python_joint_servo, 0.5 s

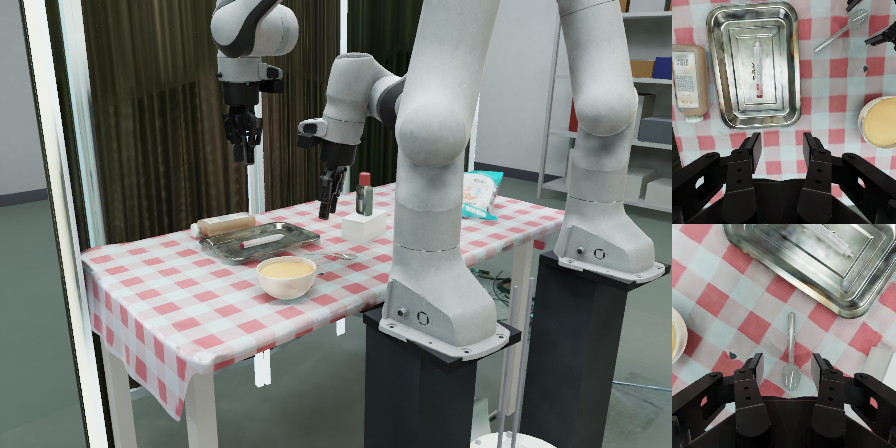R joints 27 17 26 -130 -21 154 -15, 345 210 117, 13 12 -99, 63 -78 -1, 45. L joints 45 -10 -32 -138 -7 129 60, 458 352 234, -1 1 -100, -100 -4 1, 40. Camera -651 904 468, 77 -56 -30, -58 -81 0
right.servo_j([0.464, 0.301, 0.449, -2.270, -0.359, 2.692, -0.263])
right.gripper.move(0.045)
left.servo_j([0.787, -0.179, -0.564, -2.410, -0.114, 2.250, 1.052])
left.gripper.move(0.040)

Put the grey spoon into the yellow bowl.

right.servo_j([0.496, 0.379, 0.393, -2.234, -0.437, 2.726, -0.229])
